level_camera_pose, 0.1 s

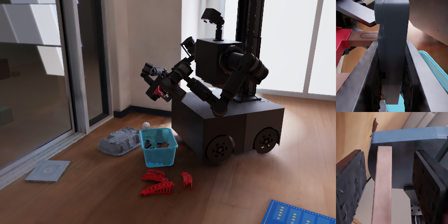R -10 552 1799, 52 25 -81, 61 -78 15, 32. L 19 514 1710, -6 55 84, 79 54 -30, 11. Camera 950, 0 34 94, 100 0 0
R498638700552525419561422515032 L505629678494555584579554470011

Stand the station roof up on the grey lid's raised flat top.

R498638700552525418561422515000 L505628678494554584578554470000
